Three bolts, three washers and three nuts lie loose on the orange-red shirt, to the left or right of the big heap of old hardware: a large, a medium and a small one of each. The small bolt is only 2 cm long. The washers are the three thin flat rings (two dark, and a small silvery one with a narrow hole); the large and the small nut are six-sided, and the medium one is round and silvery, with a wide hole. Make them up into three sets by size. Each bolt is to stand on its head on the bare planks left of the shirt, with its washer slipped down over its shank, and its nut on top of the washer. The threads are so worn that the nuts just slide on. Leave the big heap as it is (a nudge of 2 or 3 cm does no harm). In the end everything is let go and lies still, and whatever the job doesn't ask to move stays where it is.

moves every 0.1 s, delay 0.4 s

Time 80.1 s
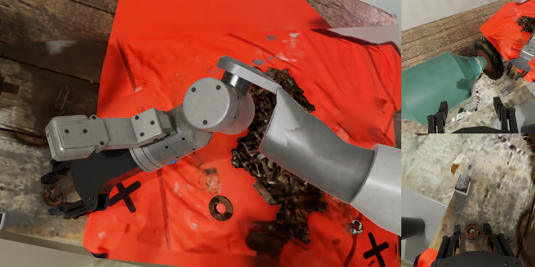C556 R520678312443579479465500594037e626603290 L458608301539558571588499452072e443609188

R558498510513478486500
R563499511511479489500
R563499510508482494500
R565499510501489500500
R564497508495495504500e537489486
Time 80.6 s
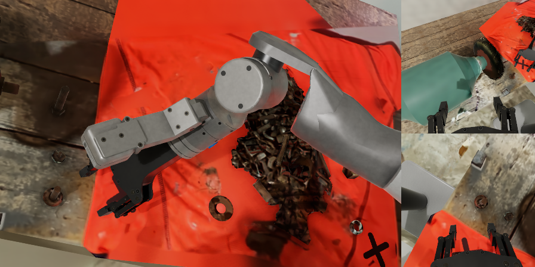C556 R536673313458587476447498585050e631594289 L458608301539558571588499452072e443609188

R562496509488503509500e534497485
R561495509484507510500
R542507507487508507500
R520519501492505504500
R505514497496502502500e497502502
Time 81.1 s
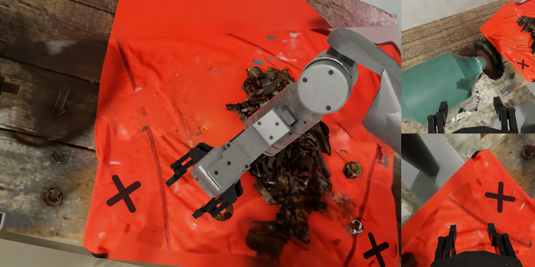C556 R567672315465588469429496570050e644587284 L458608301539558571588499452072e443609188

R502505499e497495502
hold
R499499502
hold
hold
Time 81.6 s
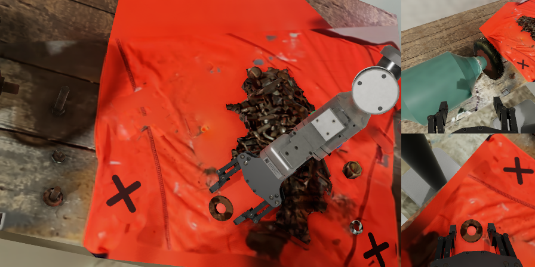C556 R581675316453578459435500576050e650591281 L458608301539558571588499452072e443609188

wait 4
R501505499
R501511498
R502514498
R501513498e493497504
R500508499500500500495e493494503
R502503500500499499495
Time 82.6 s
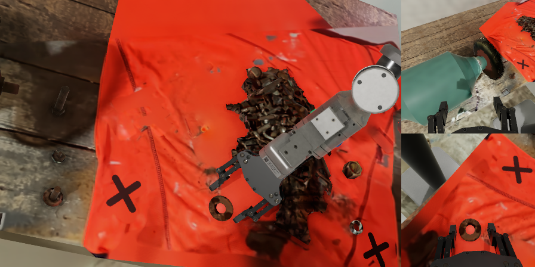C556 R581676316453579460435500576050e650590282 L458608301539558571588499452072e443609188

R503502500500500499494
R502502499500500499494
R502502499500500499494
R502502499500500500494
R502502499500500500494
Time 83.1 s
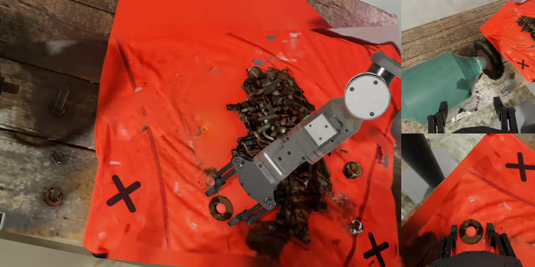C556 R581679316453578460435499576046e648590283 L458608301539558571588499452072e443609188

R501502499500500500494
R501502499500500499494
R501502499500500499495
R501502499500500500495
R501501499500500500507
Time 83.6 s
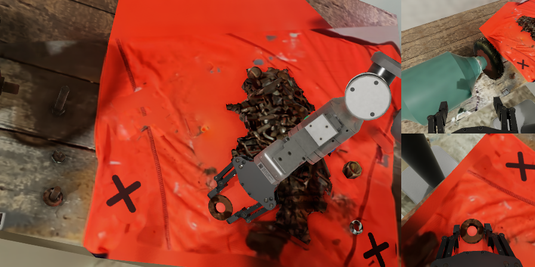C556 R581679316453579460435499576039e648590282 L458608301539558571588499452072e443609188

hold
hold
hold
hold
hold
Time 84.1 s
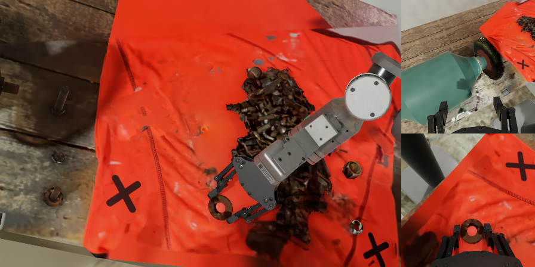C556 R581679316453579460435499576038e648589282 L458608301539558571588499452072e443609188

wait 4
R499491500499501500500
R497481501499503500500
R479476509499514501500
R463478515499524503500e503483497
R453482517498529503500e501485498
R454486519498531502500
R449485519498531502500
R446483518498531502500
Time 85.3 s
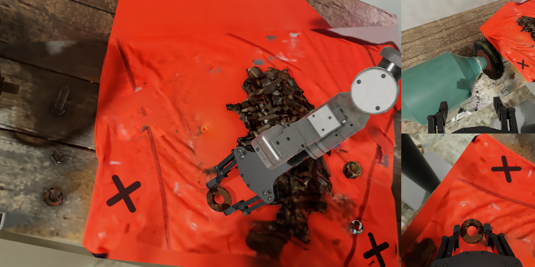C556 R575674319447578466447501585038e649587281 L458608301539558571588499452072e443609188

R443483518499531501500
R441483517500531500500
R439484517500530499500
R438483516500530498500
R444486513500526498500
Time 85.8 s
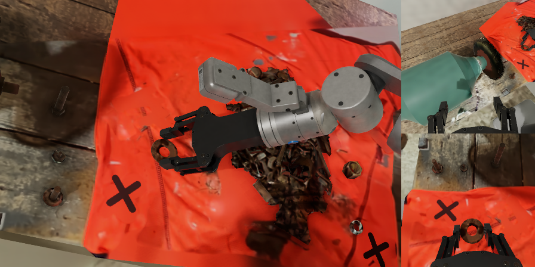C556 R551667332435576501505503600038e647583282 L458608301539558571588499452072e443609188

R451489512500522498500
R466499510500513499500
R476507506500505501500
R490507504e490511501
R496503500
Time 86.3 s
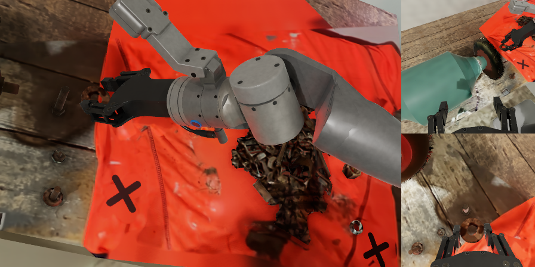C556 R526661344449579535557500583038e632588289 L458608301539558571588499452072e443609188

R498498500
R499498501
R499498501
R499498500
hold
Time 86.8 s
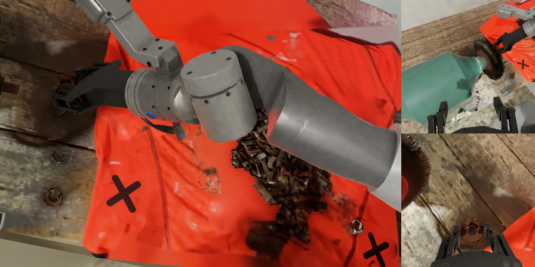C556 R518663346452579539563500578038e623592291 L458608301539558571588499452072e443609188

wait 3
R499502499
R498503499
R499504499
R499504499
R500505499
R500505499
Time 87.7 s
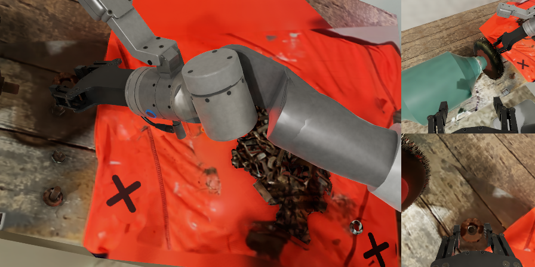C556 R518663347452578539563500577038e623592291 L458608301539558571588499452072e443609188

R499506499
R499507499
R500508500
R500509500
R500508500e499510500
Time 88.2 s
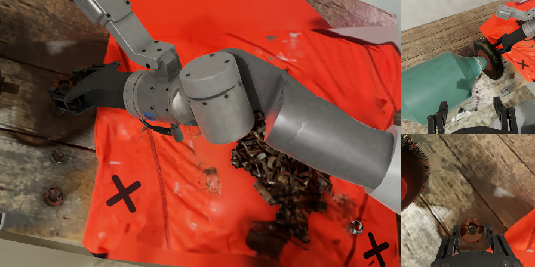C556 R518664347452578539563500577038e623593291 L458608301539558571588499452072e443609188

R500508499e499511500
R500508500
R501507501
R501507501
R500508500
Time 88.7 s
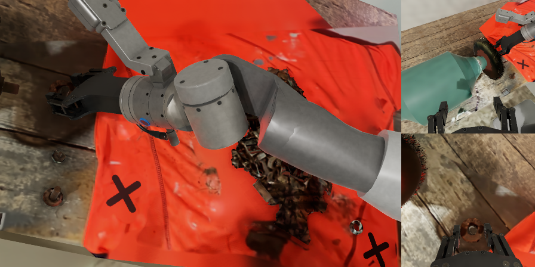C556 R517667346452578539563500578038e622595291 L458608301539558571588499452072e443609188

R500508500
R500508499
R500508499
R500507499
R499507500
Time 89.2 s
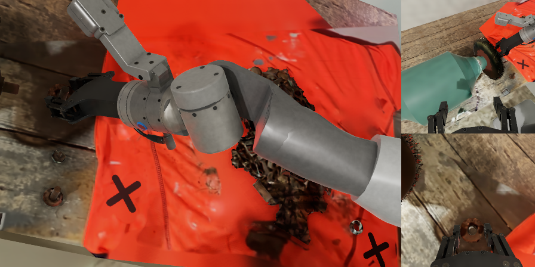C556 R518670347452578539563500577038e622598291 L458608301539558571588499452072e443609188

R500508500e498510499
R500508499e499511499
R500508499
R501508501
R501507501
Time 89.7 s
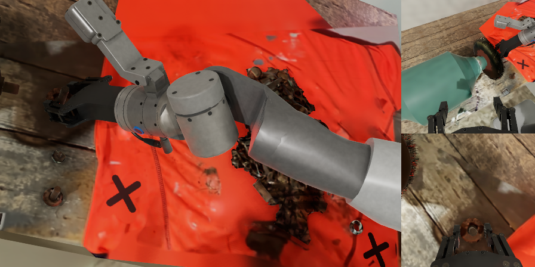C556 R518673347452578539563500577038e622599291 L458608301539558571588499452072e443609188

R500507500
R500507500
R499505499
R500503499
R499501500500500499514
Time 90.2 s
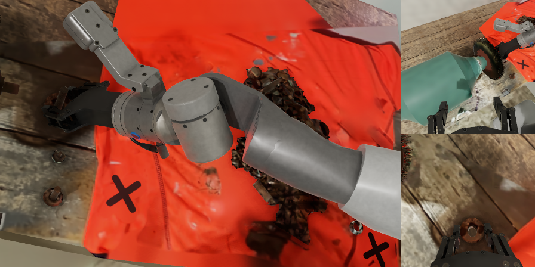C556 R518677346452578539563500577038e622603290 L458608301539558571588499452072e443609188

R500501500500500499513
R500501500500500499509
hold
hold
hold
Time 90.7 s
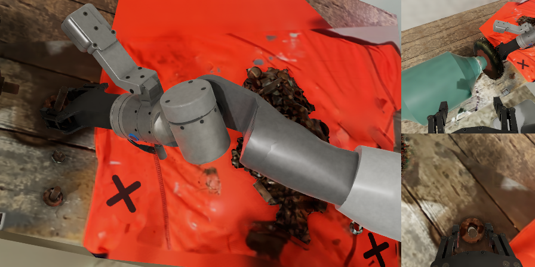C556 R518678346452579539563500577045e621603290 L458608301539558571588499452072e443609188

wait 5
R505491496
R509482493
R511472492498503508495
R510468492495506516495
R510471494491509524494
R506475494488511529494
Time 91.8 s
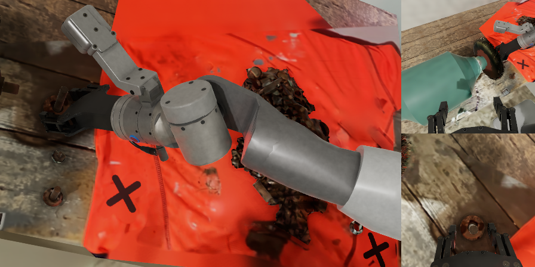C556 R518678346453579539564500577050e622603290 L458608301539558571588499452072e443609188

R506478494487512530494
R506479494487512530500
R505484495490509524500
R504490496493507518500
R501494497496504509500
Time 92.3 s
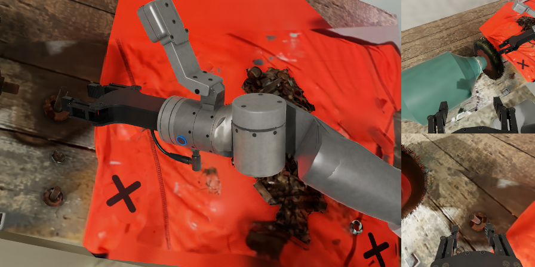C556 R522662342432562539568533566042e640607285 L458608301539558571588499452072e443609188

R501499498498501503500
R500498499
hold
hold
hold
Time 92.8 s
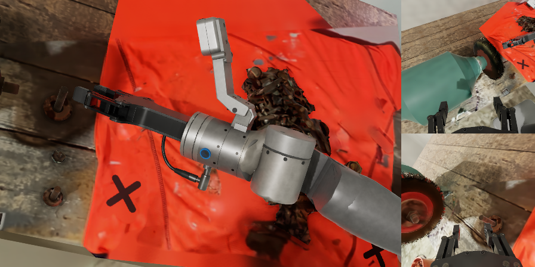C556 R523656341420543542560560552040e649616278 L458608301539558571588499452072e443609188

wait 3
R499499499e500501500
R495494495502498501500e499505499
R489488491504496502500e498511497
R484482486505495504500e496517495
R480475482506494506500e494522493
R481470482507493507500e493526490
R484465485509494508500e492529487
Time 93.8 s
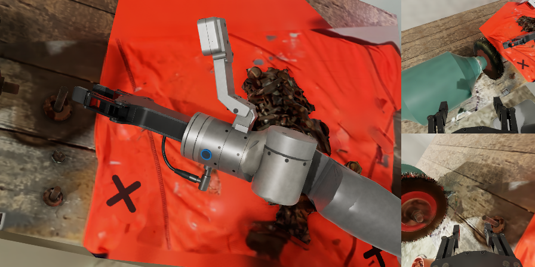C556 R522654340419542542559560555040e649618277 L458608301539558571588499452072e443609188

R490463489511496508500e491532484
R497462494512499508500e490535480
R507463502511502507500e490536476
R519467511511506506500e489536472
R531472520511510504500e489536468
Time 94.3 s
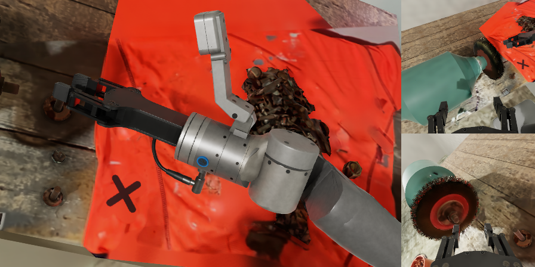C556 R515640333412528538547554569040e646629272 L458608301539558571588499452072e443609188

R544482527510513502500e488534464
R557491533508517500500e488532461
R570504536505521497500e488529458
R581515535502523494500e487526456
R592526531499525492500e487523455
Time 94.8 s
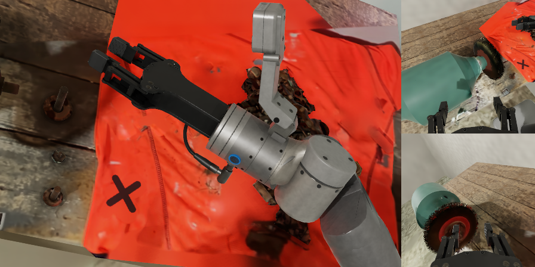C556 R524624339415512551552540576040e641646259 L458608301539558571588499452072e443609188

R601536525496526491500e488519454
R605544515494527489500e489515454
R607548504492527488500e490511456
R604549492490525489500e490508458
R599547483489523489500e491505462
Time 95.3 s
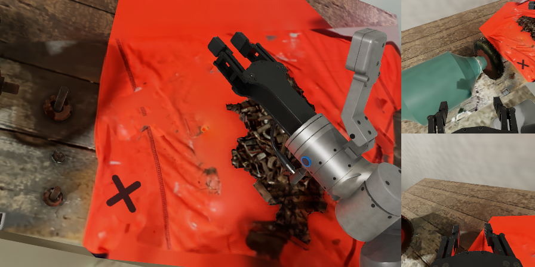C556 R565630354443517580581526552040e634659239 L458608301539558571588499452072e443609188

R590543476489521490500e491503466
R576536473490518491500e492501471
R561529474491514492500e494500477
R544521478493510495500e496500483
R526512486496506498500e497500490
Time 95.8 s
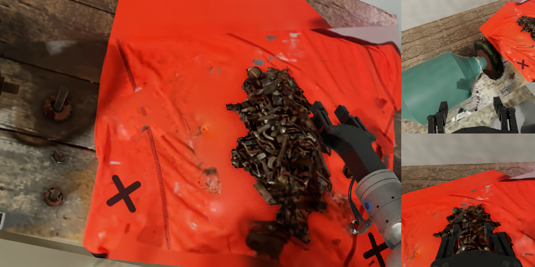C556 R618653351488539591599510508040e629663220 L458608301539558571588499452072e443609188

R510505494e498500495
hold
hold
hold
hold
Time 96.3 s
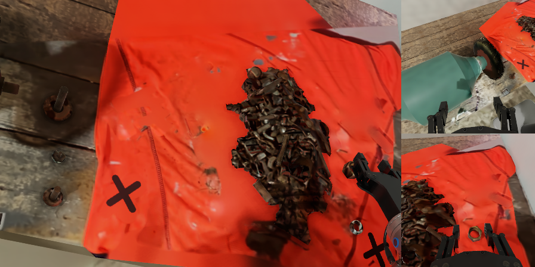C556 R641664340510550586599500489040e626664211 L458608301539558571588499452072e443609188

R501506502499506500500
R502511504498512500500
R498515506497515502500
R498515507497516502500
R497515507497514502500e476501515
R497514507497512502500e485500513
R499512504498506500500
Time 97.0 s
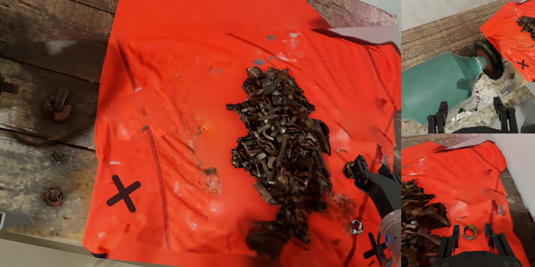C556 R644667340521552583597499476040e620665213 L458608301539558571588499452072e443609188

R496510504
R498510501
R498511500e517500495
R499507501500500500495e521500496
R501504501500500499495
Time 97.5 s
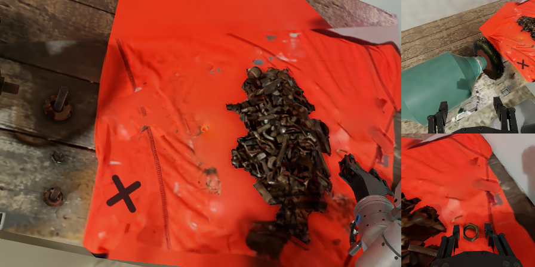C556 R644674342535556575591500458040e609665218 L458608301539558571588499452072e443609188

R500502501500500500490
R500502500500500500490
R500501500500499500490e506500500
R500501500499499500490
R500500500499500499490
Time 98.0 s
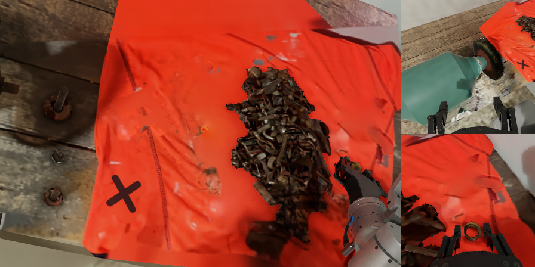C556 R644677343535556575590500457035e614665217 L458608301539558571588499452072e443609188

R499500500500500499495
R499500501500500500495
R500501500500500500495
R500500500500500500505
hold
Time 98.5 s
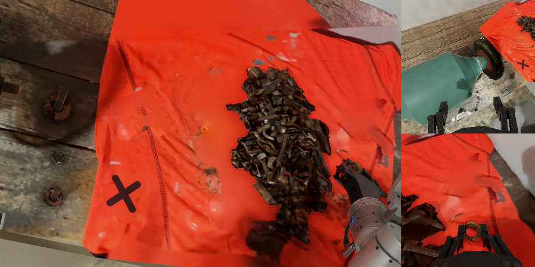C556 R644677343535556575591500458026e615665217 L458608301539558571588499452072e443609188

R500489500
R500478500
R495467502502498500500
R489464502503496500500e512499509
R468469503506489500500e525498499
R450474504508483498500
R436483502507479498500
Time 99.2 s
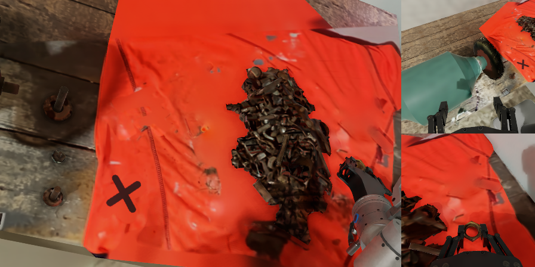C556 R643673342535557575591499459026e615665218 L458608301539558571588499452072e443609188

R432486501507479499500e527495496
R431490501505479499500e525495503
R430493500503479499500
R430492500503479500500
R431495500501479500500
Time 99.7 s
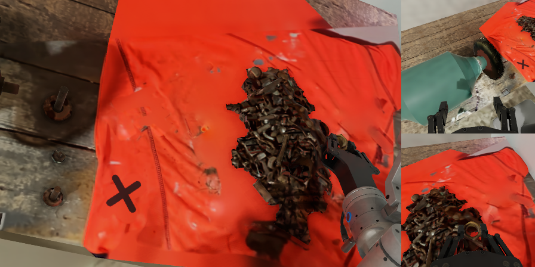C556 R621660345515548586598501482026e624664218 L458608301539558571588499452072e443609188

R431496500500480500500
R431496500500480500500
R430496499500479500500e503493535
R430496498500479500500e502491539
R431495499500479499500
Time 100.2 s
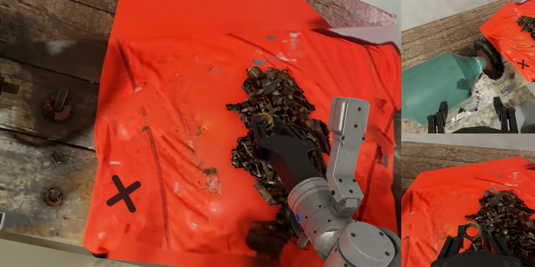C556 R586658346483545588598501519026e632662224 L458608301539558571588499452072e443609188

R431496498500479498500
R430495498499479497500
R430495497498479496500
R438494498497483495500
R447496499497486494500
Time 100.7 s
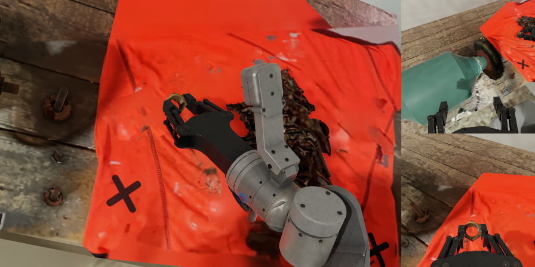C556 R551658346452547574585502553026e632659242 L458608301539558571588499452072e443609188

R463502502498491496500e488478532
R478508506500496498500e497483521
R493507506
R498503502
hold
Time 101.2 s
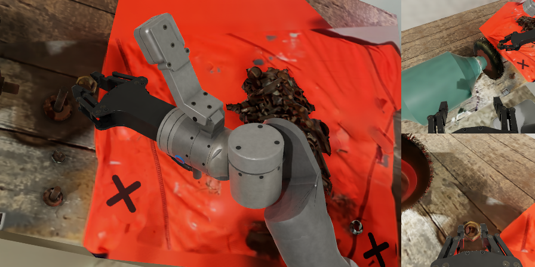C556 R521658345436555554565501576026e623650262 L458608301539558571588499452072e443609188

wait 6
R499502500
R499505499
R500505499
R501506499e507495504
R501507500e509494505
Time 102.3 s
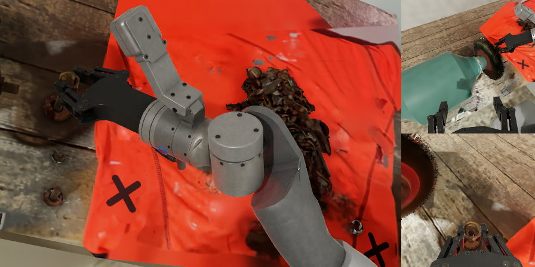C556 R518660347436556553563500577026e623647267 L458608301539558571588499452072e443609188

R503508501
R501508500
R501508500
R501509500
R502510500e506496503
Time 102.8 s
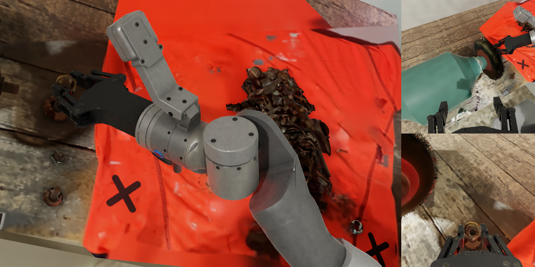C556 R517662346436555553563500577026e625645268 L458608301539558571588499452072e443609188

R502509499e507495503
R503508501
R501507500
R501508500
R501508500
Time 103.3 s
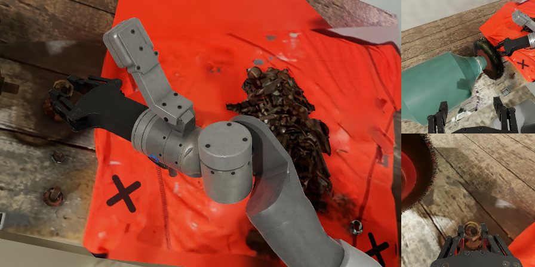C556 R517666346436555553563500577026e626645268 L458608301539558571588499452072e443609188

R501510499
R502509499
R502509499
R501509500
R501509499
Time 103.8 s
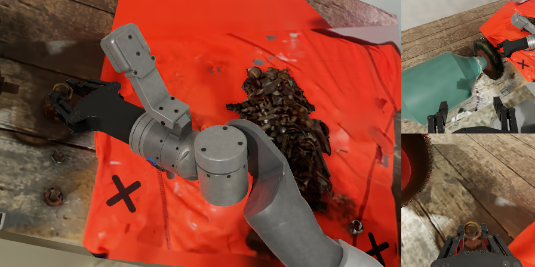C556 R517668347436555553563499577026e627644268 L458608301539558571588499452072e443609188

R501509499
R501509499
R502509499
R501509499
R501509499e503498502
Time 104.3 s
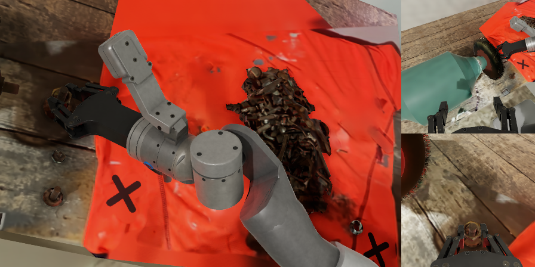C556 R517672347436555553563499577026e627645268 L458608301539558571588499452072e443609188

R501507499e503497502
R502503501
R502500501500500500514
R501500500499500500512
R501501500499500500509
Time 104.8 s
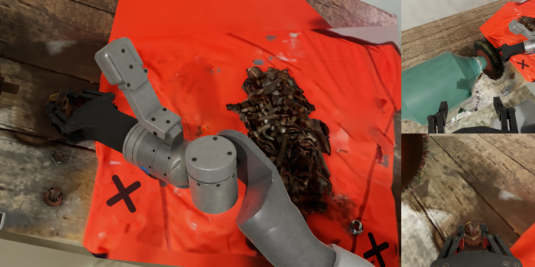C556 R517675346436555553563500577026e627645267 L458608301539558571588499452072e443609188

hold
hold
hold
hold
hold
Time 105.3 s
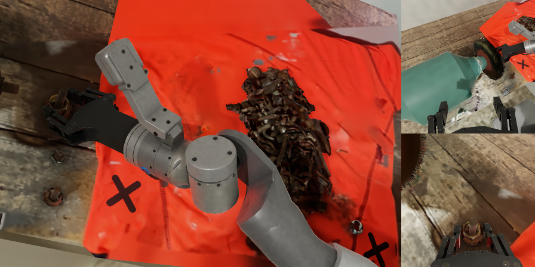C556 R517676346436556553563500577037e628645267 L458608301539558571588499452072e443609188

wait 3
R507492495
R514485490
R524476492502503501500
R530471494503505503500
R540462499504509504500
R549456503505512505500
R550454504505512506500
R549456503505512506500
R538466502504509504500
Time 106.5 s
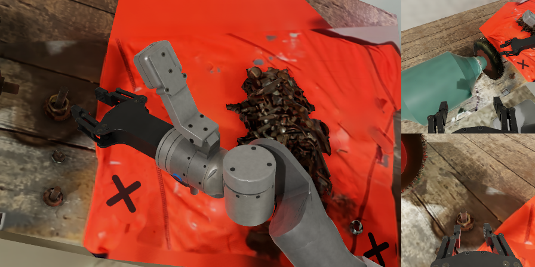C556 R528665344438553557567499574037e636646263 L458608301539558571588499452072e443609188

R527476501503506503500
R514488500501503501500
R505497499
hold
hold
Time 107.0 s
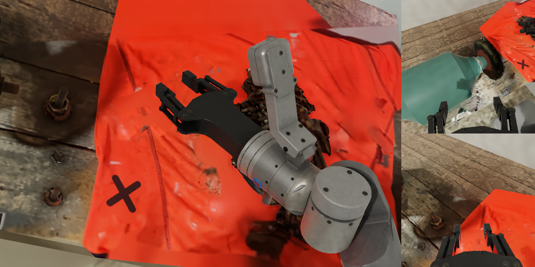C556 R550644345446543572580500560037e645648254 L458608301539558571588499452072e443609188

hold
R500499500500500501500e499502497
R503494501501501503500e497505494
R507488503503501505500e495510488
R512484504503502507500e492515481
R521483506503503509500e489518475
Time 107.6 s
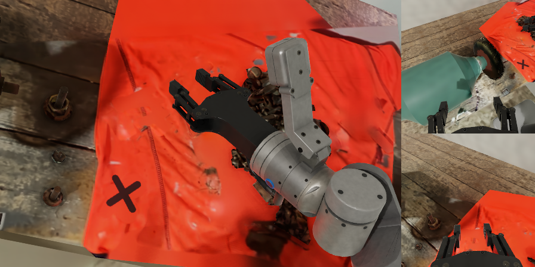C556 R552642345447542574581500558037e646648252 L458608301539558571588499452072e443609188

R532485507503505509500e488520469
R544492508503507507500e486520463
R555501506502509506500e484519458
R566512502499512504500e483517454
R576522497497513501500e483514452
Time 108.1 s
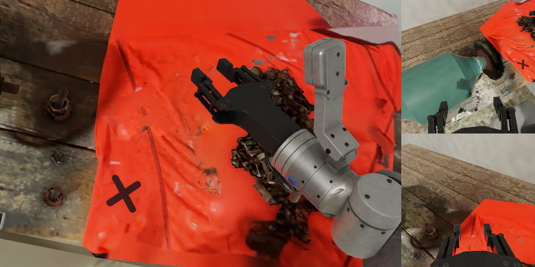C556 R559635347446532578583504556037e642654244 L458608301539558571588499452072e443609188

R581532489495514498500e482510450
R585541481492515496500e483506449
R584547472490515495500e483502450
R581548464489514494500e484498453
R573547458487513494500e485496457
